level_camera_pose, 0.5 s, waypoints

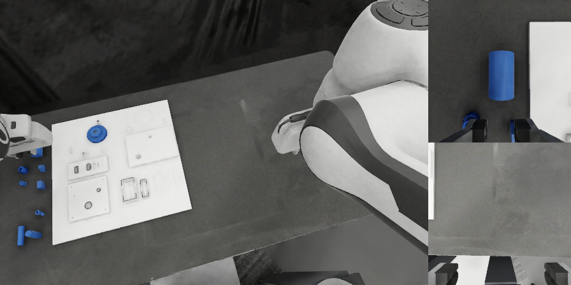R 199 474 228, 2 100 -3, 96 -1 29, 77. L -547 722 312, 0 100 1, 97 0 26, 23. Camera 790, -1 90 43, 100 1 0
R550619307502600497596499529077 L363680328500600501597500526023

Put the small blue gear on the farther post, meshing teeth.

R550619307502600497596499529078 L356683322500600500597500525029
